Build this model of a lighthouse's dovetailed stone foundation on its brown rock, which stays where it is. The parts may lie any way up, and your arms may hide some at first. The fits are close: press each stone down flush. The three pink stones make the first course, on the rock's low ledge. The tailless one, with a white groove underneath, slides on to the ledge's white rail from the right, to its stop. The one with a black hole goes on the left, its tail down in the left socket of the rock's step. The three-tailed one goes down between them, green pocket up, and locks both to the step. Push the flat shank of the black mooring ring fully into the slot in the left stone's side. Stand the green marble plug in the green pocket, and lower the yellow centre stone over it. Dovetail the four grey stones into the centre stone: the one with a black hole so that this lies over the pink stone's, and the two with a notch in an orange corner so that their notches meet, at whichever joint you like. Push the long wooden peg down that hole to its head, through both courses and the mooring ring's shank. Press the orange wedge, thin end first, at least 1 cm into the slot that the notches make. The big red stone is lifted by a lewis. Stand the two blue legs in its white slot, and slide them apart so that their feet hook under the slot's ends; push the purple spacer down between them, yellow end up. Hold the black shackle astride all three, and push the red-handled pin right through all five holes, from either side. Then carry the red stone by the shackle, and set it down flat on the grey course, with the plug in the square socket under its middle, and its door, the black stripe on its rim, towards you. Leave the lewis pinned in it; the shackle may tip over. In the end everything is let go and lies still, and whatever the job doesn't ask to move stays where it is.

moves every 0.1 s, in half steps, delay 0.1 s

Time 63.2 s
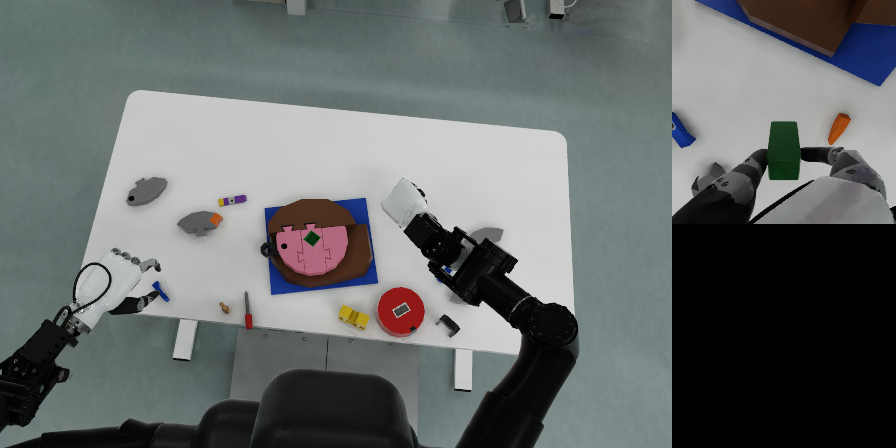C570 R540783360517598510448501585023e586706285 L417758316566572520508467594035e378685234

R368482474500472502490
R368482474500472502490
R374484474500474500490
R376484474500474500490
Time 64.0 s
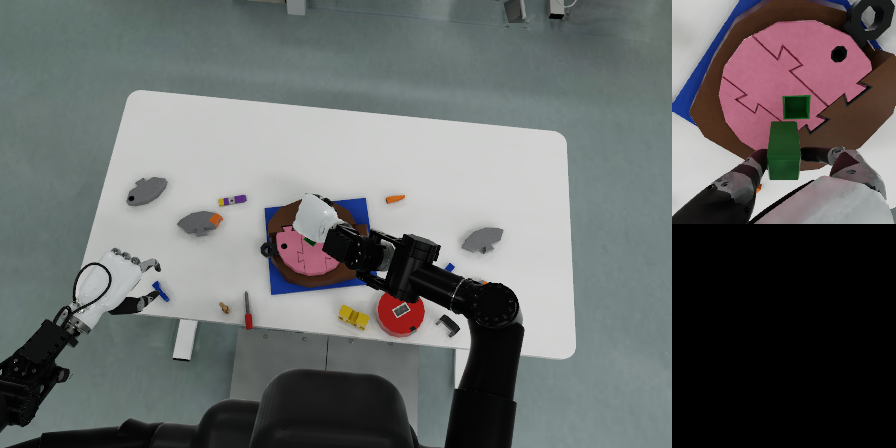C570 R495778351513598515423500564023e566706293 L417758316566572520508467594035e378685234

R484522497
R494522496
R500514500
R500504500
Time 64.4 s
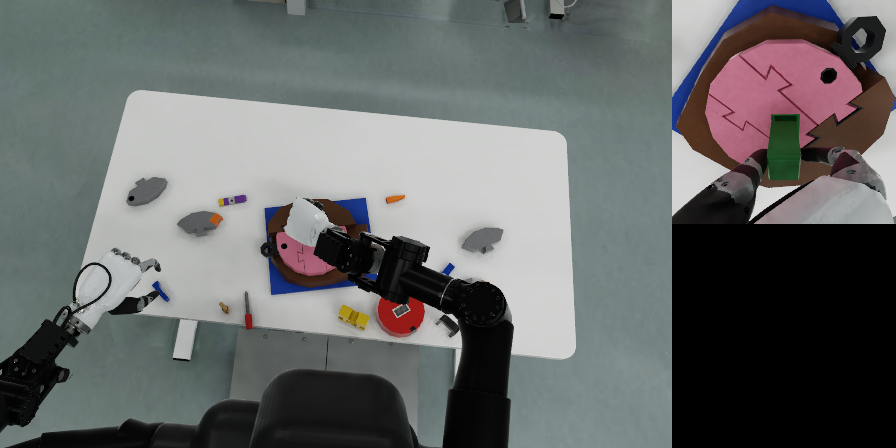C570 R492782350513598515422501562023e563708294 L417758316566572520508467594035e378685234

hold
hold
R500510500
R500518500
R500520500
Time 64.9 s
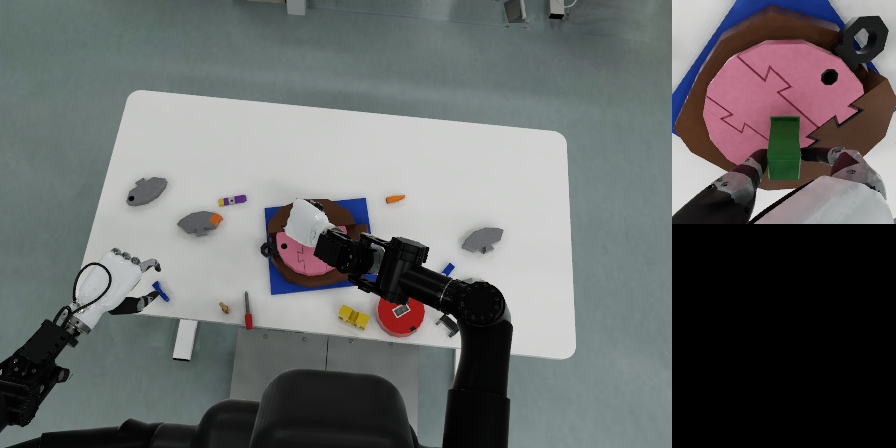C570 R492783350513598515422500562023e563708294 L417758316566572520508467594035e378685234

R500516500
R500512498
R500506496
R500506496
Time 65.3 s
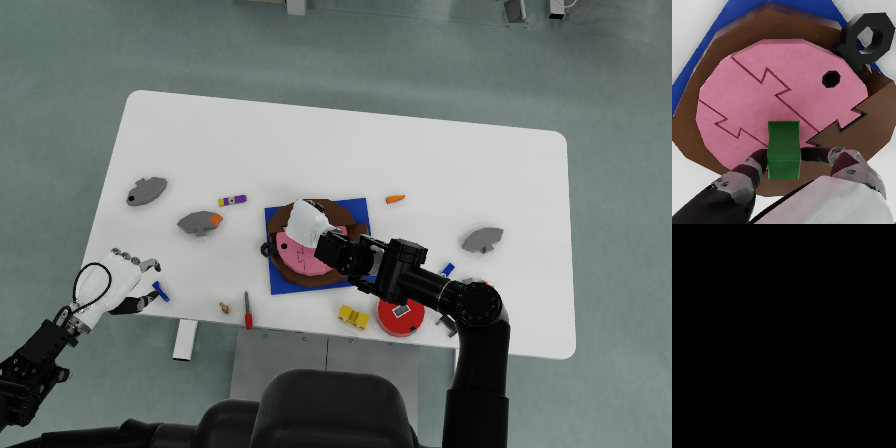C570 R492785350512598516422500563023e562710294 L417758316566572520508467594035e378685234

R502506496
R502504496
R500504496
R500504496
R502504498
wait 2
R500510500
R500520500
R500514500
R500506500
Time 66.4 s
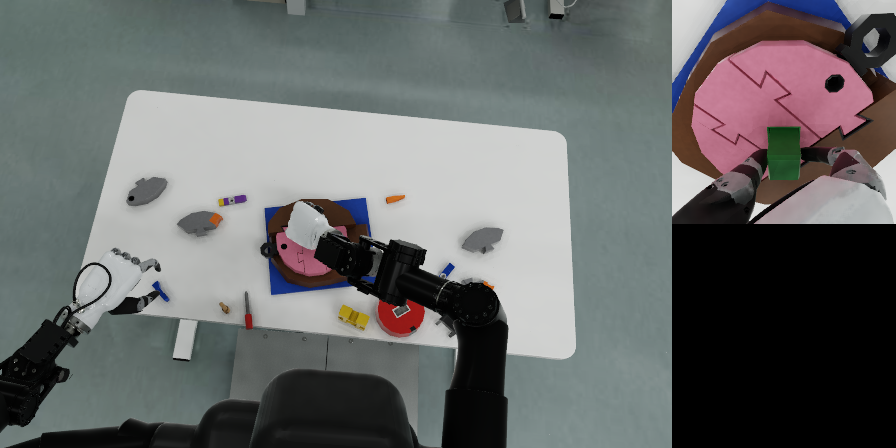C570 R492787350512598515422500563023e562711294 L417758316566572520508467594035e378685234

R500504500
R500504500
R500504500
R500504500
R500504500
R500504500
R500504500
R500504500
R500504498
R500504498
R500504500
R500504500500500500522 L500500500500500500540
R500504500500500500522 L500500500500500500540
R500504498500500500514 L500500500500500500521
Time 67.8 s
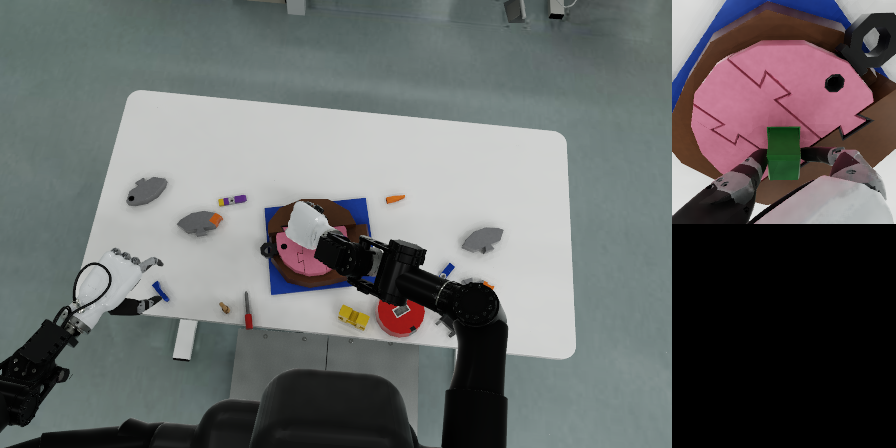C570 R492787350512598515422500563023e562711294 L417758316566572520508467594056e378685234

R498494506502500502505 L500500500500500500507
R498494504
R500496504
R500498504
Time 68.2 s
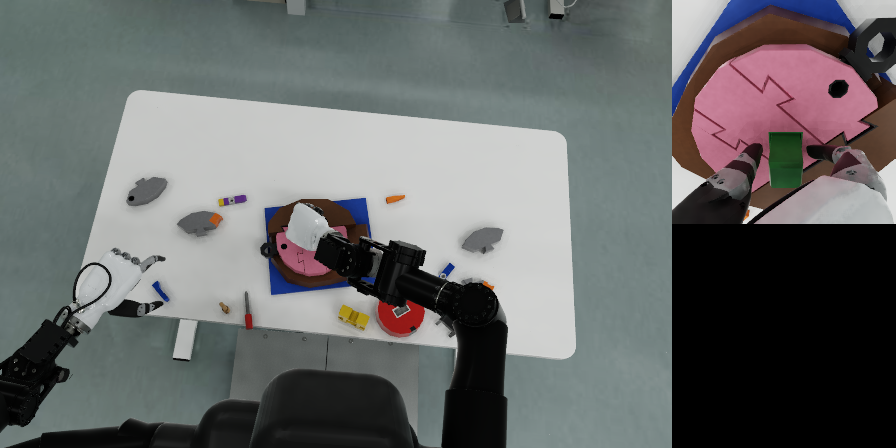C570 R492789350512598515422500562036e562712294 L417758316566572520508467594075e378685234

hold
R498482500 L501488514498496496500
R496464496 L502478530493492490500
R517452485500504506500 L503456556489488483500
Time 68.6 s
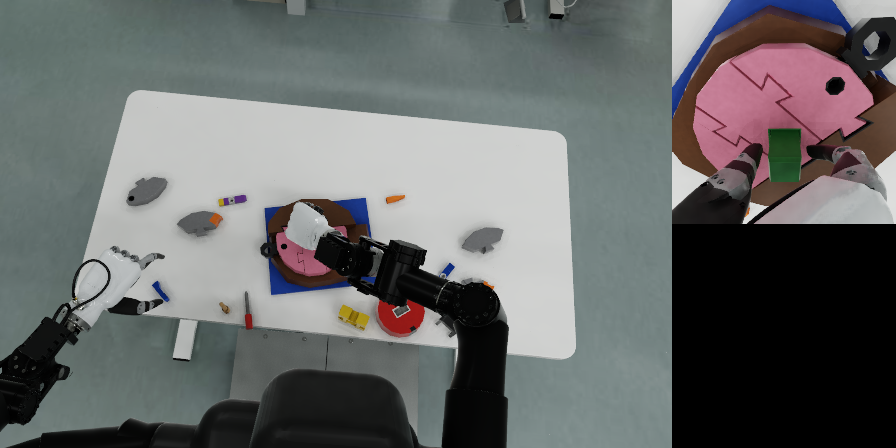C570 R492786350512598515422500562036e563711293 L417757318567571520505469595075e378685234

R539450476501510512500 L505444574487482479500
R578462463499520522500 L525428585476480465500
R599472452498526532500 L544422589465480452500
R619482444494530534500 L579426573456488443500
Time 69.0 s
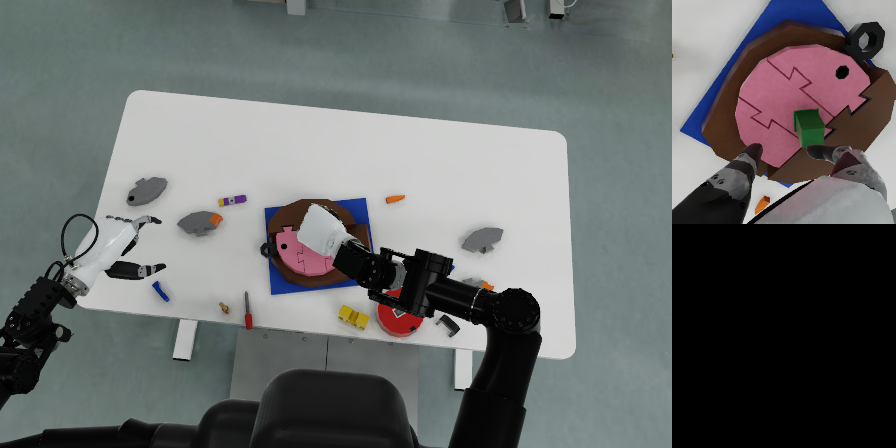C570 R500776343500599515428489569036e578707288 L420746333579558519485488598075e376688238

R623480444494532534500 L606438554448492433500
R623480444496534534500 L616456529443496429500
R623482442496534534500 L617470511439500428500
R623482440494532534500 L610484495437502428500
